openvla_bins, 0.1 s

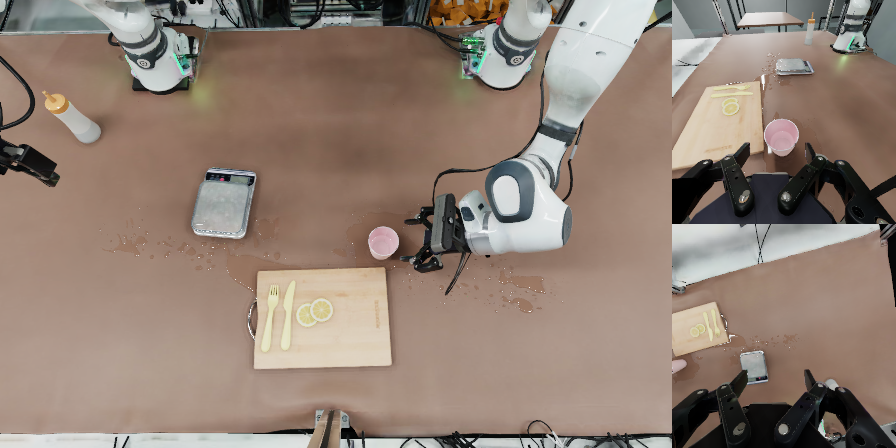R -512 -81 671, -1 35 94, -97 -22 7, 85. L 162 39 952, -72 11 69, 16 -93 32, 85. Camera 1036, -2 -33 -94

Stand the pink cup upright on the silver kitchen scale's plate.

128 128 128 128 128 128 254 123 129 137 128 128 128 255
